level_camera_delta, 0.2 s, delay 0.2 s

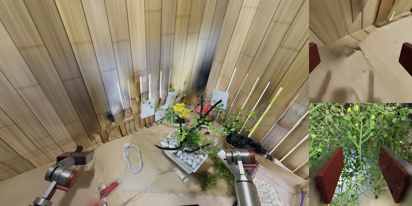R 464 870 411, 44 87 24, 48 0 -88, 37. L -423 817 489, -1 68 73, 100 0 1, 84. Base. Camera 930, 0 65 76, 100 0 0

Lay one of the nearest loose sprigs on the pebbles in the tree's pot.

R502508501500500499463 L500500500500500500500 B500500500
